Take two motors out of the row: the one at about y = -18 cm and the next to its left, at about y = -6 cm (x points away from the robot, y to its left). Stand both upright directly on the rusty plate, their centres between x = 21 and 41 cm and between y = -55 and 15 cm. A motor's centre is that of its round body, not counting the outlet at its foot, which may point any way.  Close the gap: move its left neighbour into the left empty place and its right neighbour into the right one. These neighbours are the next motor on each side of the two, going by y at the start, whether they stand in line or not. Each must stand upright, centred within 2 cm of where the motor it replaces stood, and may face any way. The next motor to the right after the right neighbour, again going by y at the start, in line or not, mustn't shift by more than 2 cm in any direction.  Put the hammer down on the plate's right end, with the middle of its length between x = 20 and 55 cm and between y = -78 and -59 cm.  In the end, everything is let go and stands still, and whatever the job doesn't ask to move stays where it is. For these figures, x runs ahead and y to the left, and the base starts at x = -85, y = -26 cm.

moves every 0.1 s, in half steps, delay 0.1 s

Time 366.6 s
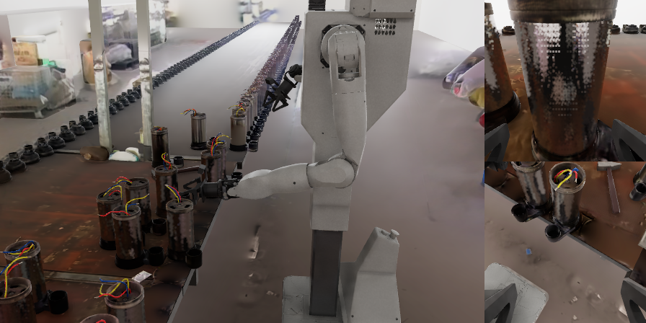C520 R528635804437572470456499590088e669614819 L434695694401511510510502599088e589657660 E500544

L458490508
L468494505
L472498504
L474498504
L474496504
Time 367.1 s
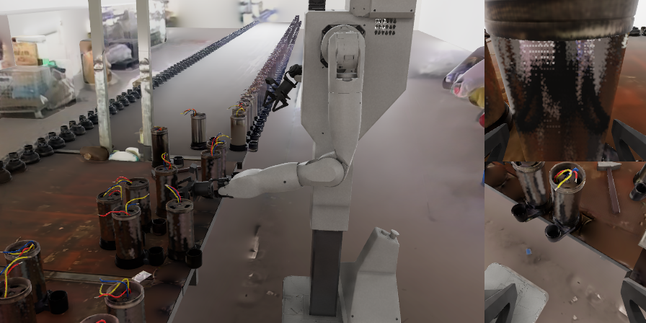C520 R528635804437572470456499590088e669614819 L426694696401510511511502599088e581657663 E500544

L482492502
L490494501
L494494501502500502473
L494494501502500502473
L494494501502500502474
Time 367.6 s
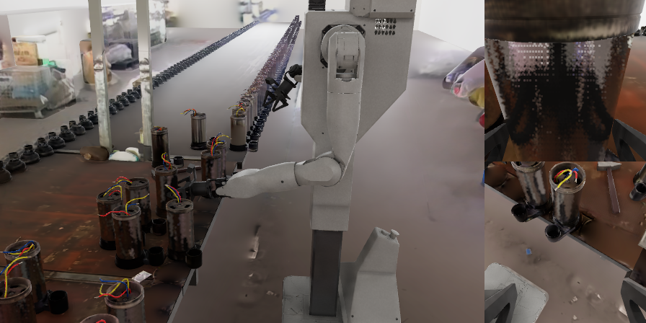C520 R528635804437572470456499590088e669614819 L425694696401510511511502599089e579657663 E500544

L494494501502500502474
L494494502502500502475
L494494502
L494494502
L496496500
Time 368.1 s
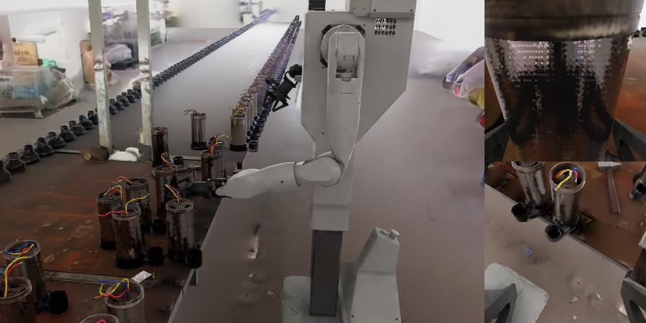C520 R528635804437572470456499590088e669614819 L425694696401509511511501599089e579657663 E500544

hold
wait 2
L508478499
L514458497500502500490
L525452490500508502490
L533444485501510510490
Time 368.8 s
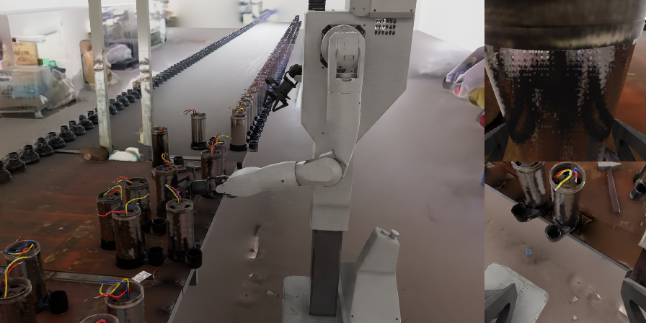C520 R528635804437572470456499590088e669614819 L427694696402516513513500599089e582657660 E500544

L538446479501514514490
L540450471501516514490
L543450464501522516490
L545450460501524516490
L544450456501522516490
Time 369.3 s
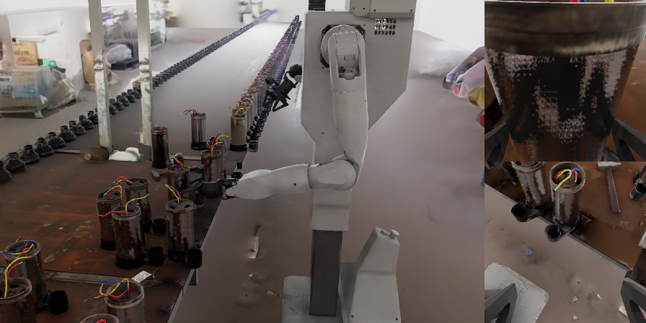C520 R528635804437572470456499590088e669614819 L440694693407517532532499595089e592655648 E500544

L542450454501522516490
L540450456501522514490
L540452456501522514490
L541452460501516514490
L539452462503512516490
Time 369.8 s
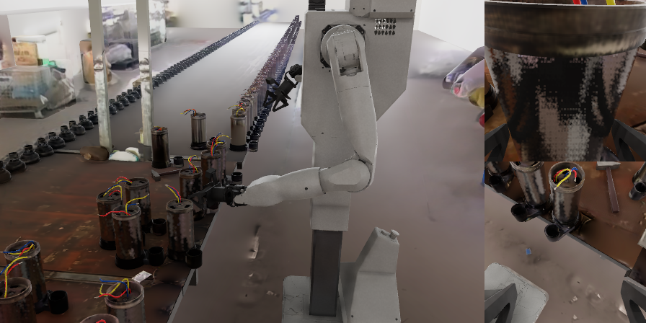C520 R528635804437572470456499590088e670614819 L453694686415517550551498586088e600651633 E500544

L532452471503506516490
L524452478501502516490
L513452485503498514490
L505452489503498514490
L494482497503500514490
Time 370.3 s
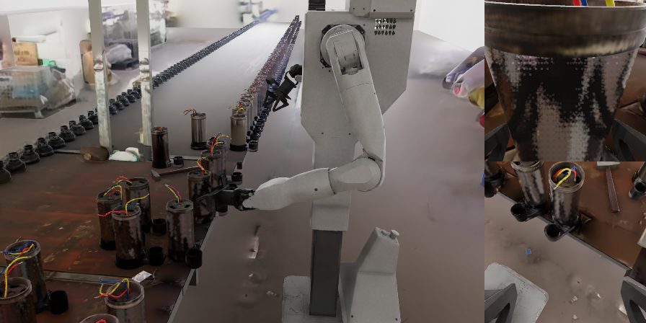C520 R528635804437572470457499590088e670614819 L461694681416517552552498585088e605648627 E500544

L486512499503500514490
L484508497501500512490
L488504497496498504490
L493502495e501504508
L497502492
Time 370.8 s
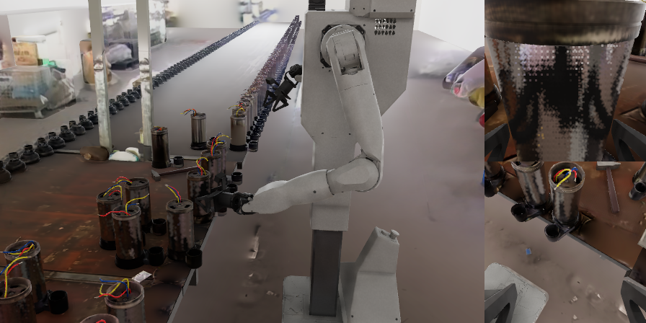C520 R528635804437572470456499590088e670614819 L459694682416509553553498585088e604649629 E500544

L497502492
L499502492
L499502492
L499502494
L499502494
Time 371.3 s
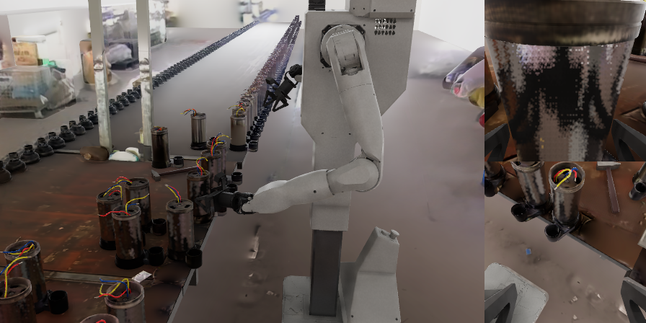C520 R528635804437572470456499590088e670614819 L459694682416510553553499585088e604649630 E500544

L500502496
L500502496
hold
hold
hold
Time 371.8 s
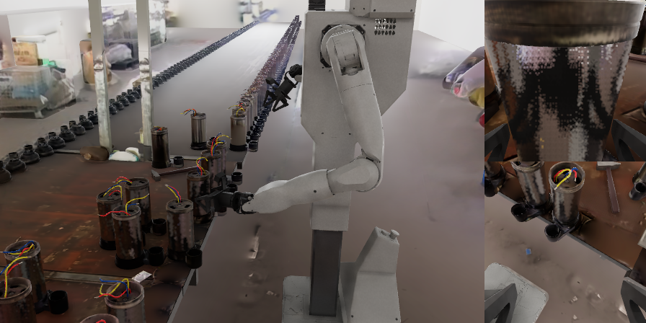C520 R528635804437572470456499590088e670614819 L459694682415510552553499585088e604649630 E500544

L500500498500500500514
hold
hold
hold
hold
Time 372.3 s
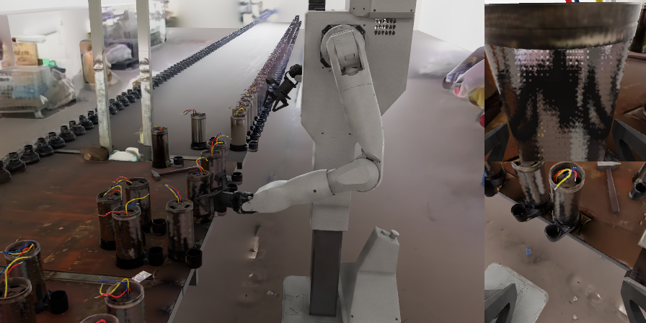C520 R528635804437572470456499590088e670614819 L459694681415510552553501585089e604649630 E500544

hold
hold
L509500493
L521500486
L545498464500496500500
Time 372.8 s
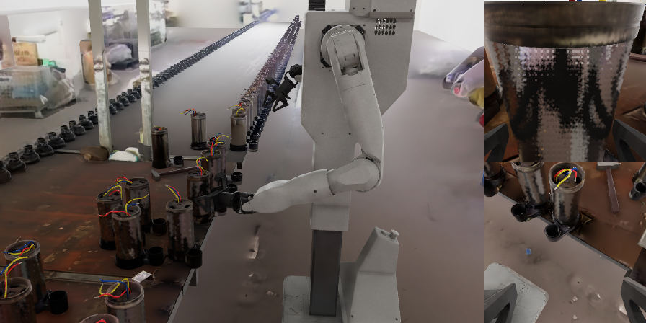C520 R528635804437572470456499590088e670614819 L459693681415509552553500585089e607648629 E500544

L565500444500494500500
L562494408500478496500
L552490391497468494500
L544478385499460494500
L540478392499460494500
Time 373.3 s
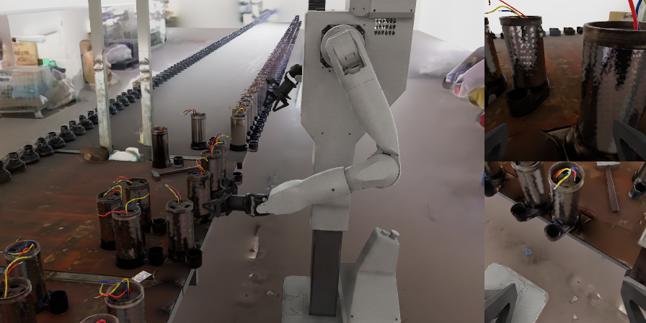C520 R528635804437572470457499590088e670614819 L468687653405510529529501596090e620643625 E500544

L538478394501460494500
L536478392501460494500
L532484407501466494500
L525486425501472494500e531500533
L518492458502484496500e519502530
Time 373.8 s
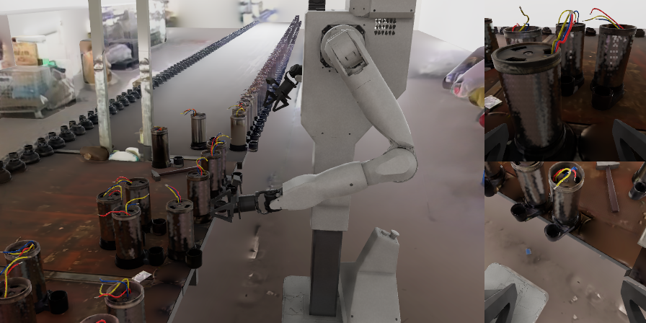C520 R528635804437572470457499590088e670614819 L473680623401513493493501600090e630640628 E500544

L514498483502490498500
L509506505
L507510511
L505508516
L503508516
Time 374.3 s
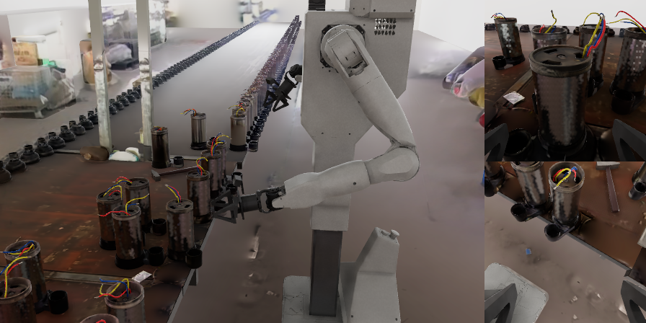C520 R528635804437572470457499590088e670614819 L474678619402513487487501599090e632641631 E500544

L503508516
L503506510
L503504506
L503502506
L500502504
hold
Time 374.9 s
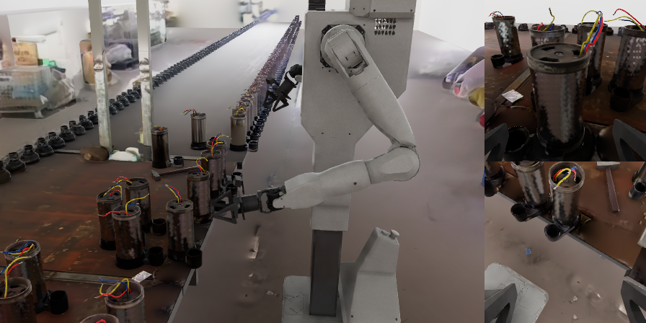C520 R528635804437572470457499590088e670614819 L475679620402514488488501599090e632641631 E500544

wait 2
L492506499
L486514497500502502500
L467532493500504504500
L451542486501506506500
L432552482499506506500
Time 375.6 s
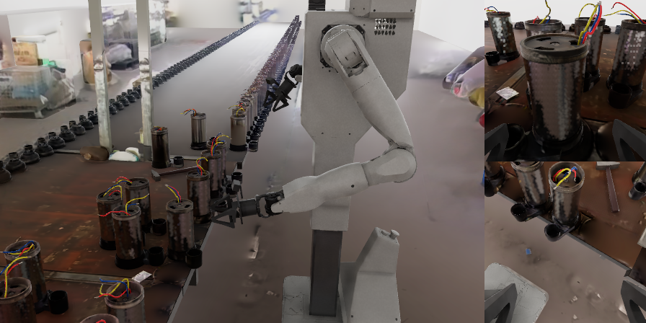C520 R528635804437572470457499590088e670614819 L471686620401513492492500600090e627643631 E500544

L422550479499506508500
L424532483499504506500
L431510488
L447494493
L461494496
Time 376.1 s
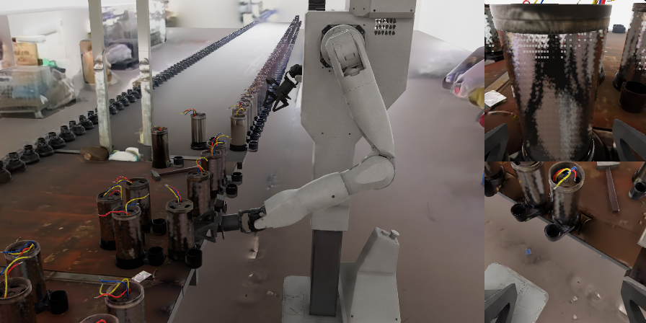C520 R528635804437572470457499590088e670614819 L456694617401510494495501600090e611648631 E500544

L470496497
L472498497
L474498496
L472494499
L482494502
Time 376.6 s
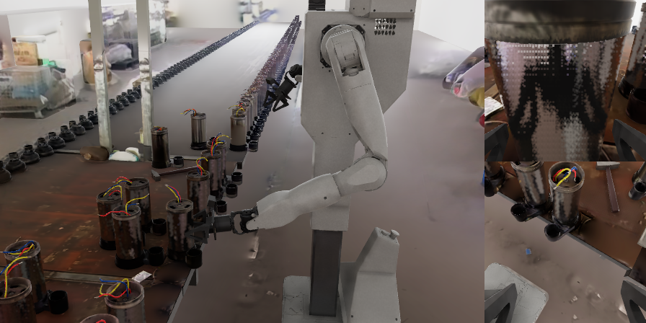C520 R528635804437572470457499590088e670614819 L450694616401510494494501600090e606649631 E500544

L490494503
L496496504500502502473
L496496504500502502473
L496496504500502502474
L496496504
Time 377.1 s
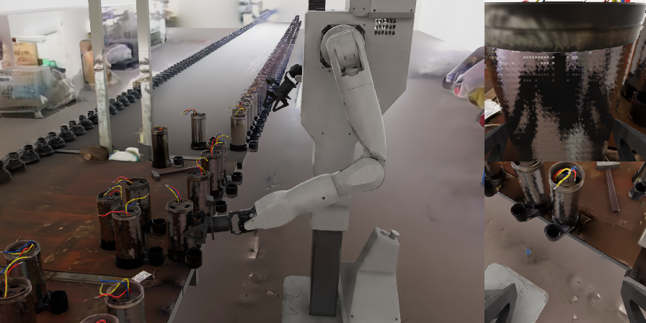C520 R528635804437572470456499590088e670614819 L450694616401510494494501600090e605650631 E500544

L496496504
L496498502
L498498502
hold
hold
hold
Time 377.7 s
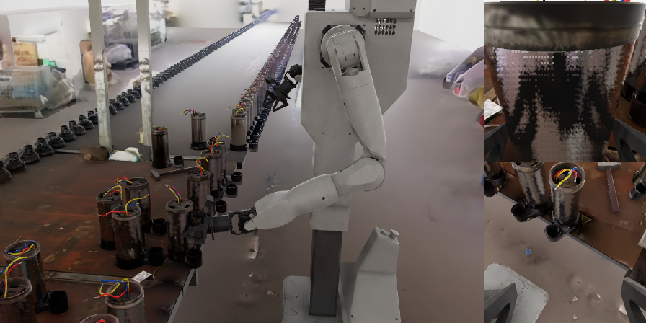C520 R528635804437572470456499590088e669614819 L450694616401510494494501600090e605650631 E500544

L503478512
L504458522
L506450542500498502490
L503442558501498508490
L499446576499494512490
L494448593499494514490
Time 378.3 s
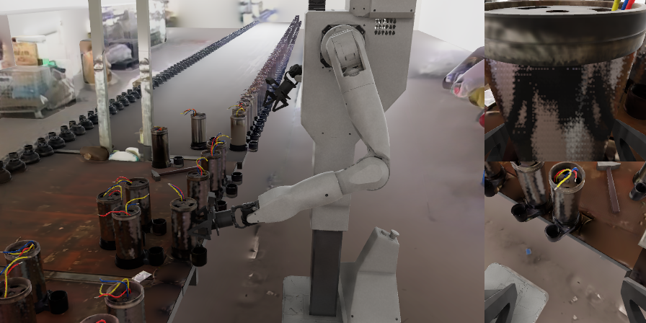C520 R528635804437572470456499590088e669614819 L454694621402517487487501599089e610650635 E500544

L493448603499494516490
L493448607499494516490
L494448601499494514490
L493448591501492514490
L493448581499492514490
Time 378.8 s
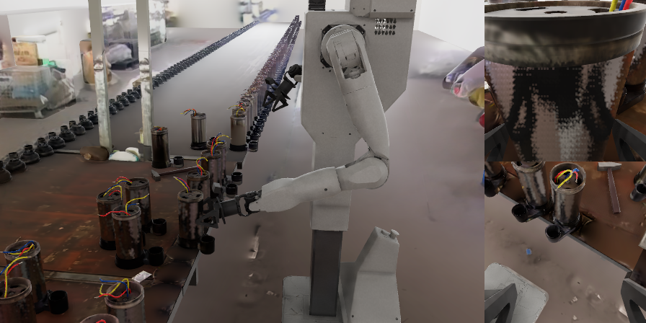C520 R528635804437572470456499590088e669614819 L457694640404517477478502597089e613652648 E500544

L492448573499492514490
L491450565499498514490
L489450559499502514490
L486448547499504514490
L485448535499504514490
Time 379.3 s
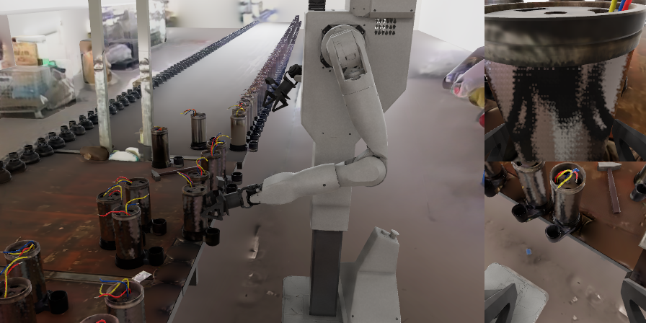C520 R528635804437572470456499590088e669614819 L459694652405517473473502596089e614654656 E500544

L482480501499504514490
L478510476499504516490
L478506478499502512490
L483502487e484504505
L491500491
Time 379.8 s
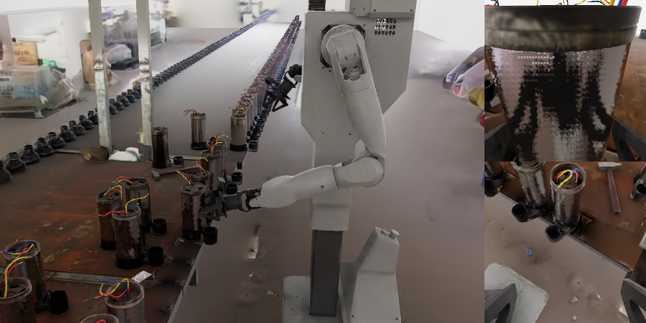C520 R528635804437572470456499590088e669614819 L456694652403509476476501597089e612654657 E500544

L497500490
L497500490
L497500490
L497500492
L497498492
L499500492
L499500492
L497500492
L497500492
L497498492
L499500492
L499500492
L497500492
L497500492500498500514
L499500492
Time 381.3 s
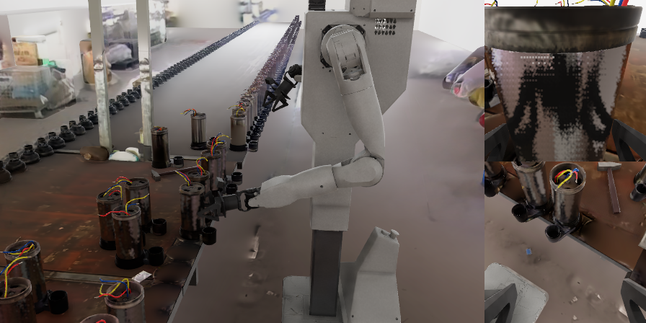C520 R528635804437572470456499590088e669614819 L456694652403509476476501597089e612654657 E500544

L497500492
L497498492
L500498494
L510500497
L518500499
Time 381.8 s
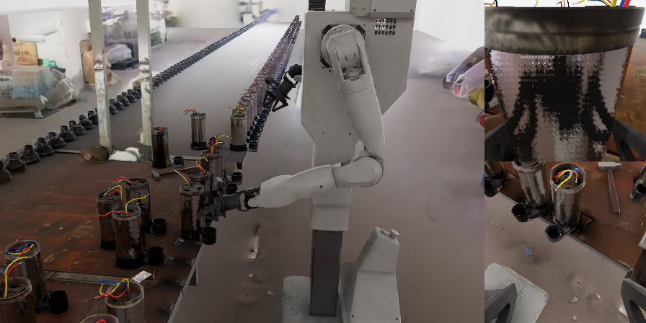C520 R528635804437572470456499590088e669614819 L456694652403509476476501597090e613654657 E500544

L543500507
L563500511
L584486517502500496500
L590468521501502490500
L576452520501502490500
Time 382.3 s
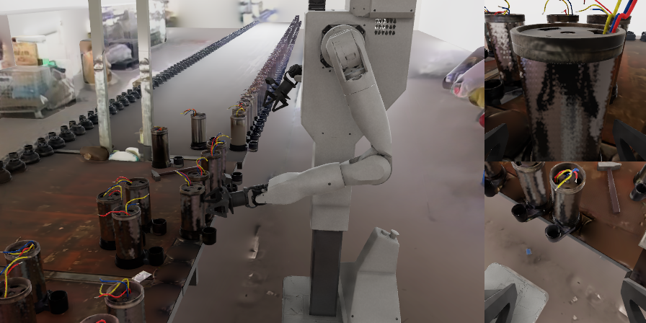C520 R528635804437572470456499590088e669614819 L467688653404510475475500597090e621651657 E500544

L559452515501500492500
L539472513501500494500
L527484512
L517500509
L513506507
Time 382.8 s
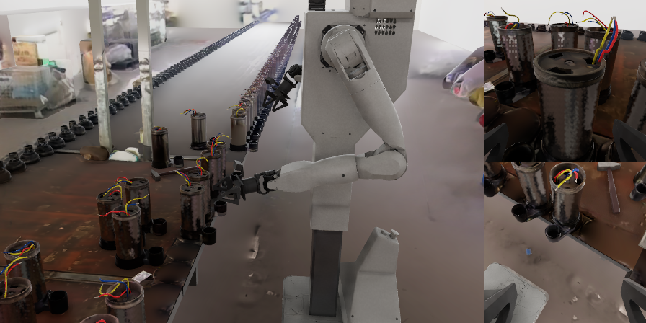C520 R528635804437572470456499590088e669614819 L474679654404513475474500597090e632647657 E500544

L511510507
L510510505
L511510507
L511510507
L508508505
L504504502
hold
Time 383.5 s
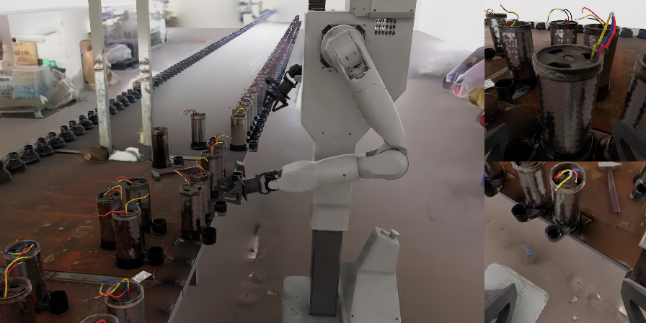C520 R528635804437572470456499590088e669614819 L476680655404514475475500597090e633647657 E500544

hold
hold
hold
hold
hold
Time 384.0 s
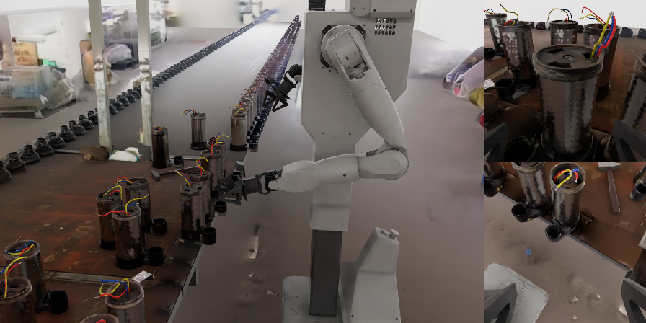C520 R528635804437572470456499590088e669614819 L476680655404514475475500597090e633647657 E500544

hold
hold
hold
hold
hold
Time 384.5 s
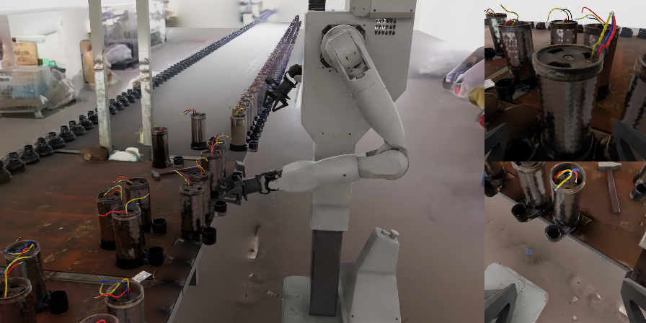C520 R528635804437572470456499590088e669614819 L476680655404514475475500597090e633647657 E500544

hold
hold
hold
hold
hold
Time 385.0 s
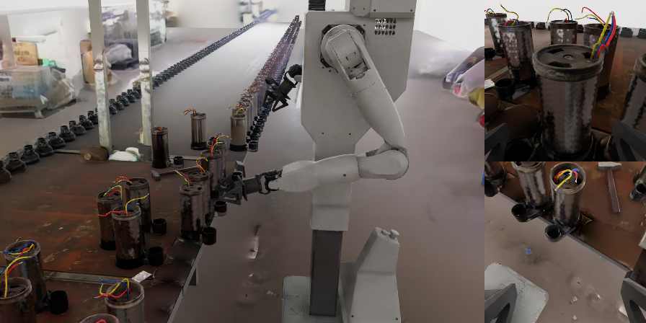C520 R528635804437572470456499590088e669614819 L476680655404514475475500597090e633647657 E500544

done
